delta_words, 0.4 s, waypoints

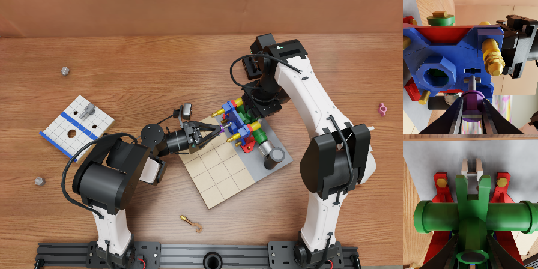R 141 752 349, -18 98 -12, 48 -1 -88, 26. L 40 749 298, 96 0 29, 1 -100 -3, 18. Camera 888, 0 93 36, 100 0 0

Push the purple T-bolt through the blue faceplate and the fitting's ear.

R right 0 tipleft 1 close 26 L right 6 away 2 tipleft 1 close 18
